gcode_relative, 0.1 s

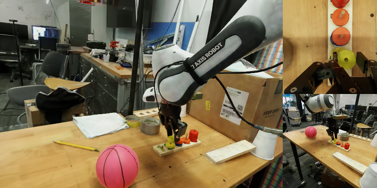R 565 -31 61, -2 -30 -95, -100 1 1, 35. Camera 143 413 406, 80 -52 -30, -52 -85 10

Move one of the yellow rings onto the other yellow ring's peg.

G91 G1 X0.5 Y0.1 Z-0.1 A0.0 B0.0 C0.0 S25.3
